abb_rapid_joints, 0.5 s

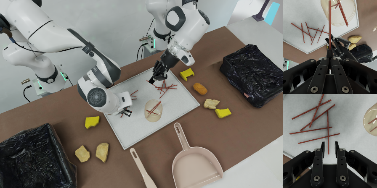R joints 10 10 14 -123 24 129 -115, 462 -109 52, -20 31 -93, 83 56 1, 27. L joints -34 -9 2 -127 -45 131 -65, 466 48 220, 3 -63 -78, 90 -33 30, 2. Camera 906 -237 961, -46 24 -85, 46 89 0
T_ROB_R: MoveAbsJ [10.2,9.8,14.5,-123.4,23.9,128.8,-114.8], vmax, fine, tool0;
T_ROB_R: g_MoveTo 26.9;
T_ROB_L: MoveAbsJ [-33.7,-8.6,2.0,-126.9,-45.3,131.4,-64.9], vmax, fine, tool0;
T_ROB_L: g_MoveTo 1.8;

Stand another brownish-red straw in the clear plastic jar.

T_ROB_R: MoveAbsJ [10.3,10.3,14.0,-123.6,21.6,129.0,-114.4], vmax, fine, tool0;
T_ROB_R: g_MoveTo 26.5;
T_ROB_L: MoveAbsJ [-33.8,2.2,3.0,-116.6,-72.2,133.8,-77.0], vmax, fine, tool0;
T_ROB_L: g_MoveTo 0.0;
